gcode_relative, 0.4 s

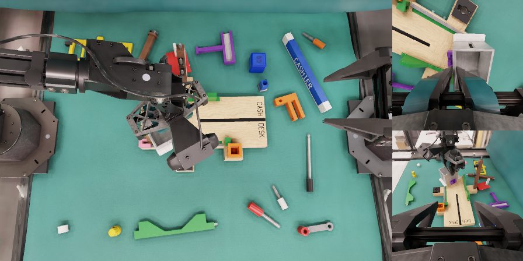R 17 -216 247, 8 93 -37, 100 -8 1, 62. L 18 67 116, 0 2 -100, -49 87 2, 4. Camera -130 10 673, 22 0 -98, 0 -100 0

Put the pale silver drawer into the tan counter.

T2 G91 G1 X4.2 Y-4.4 Z-12.6 A-0.1 B0.3 C-21.5 S0.0
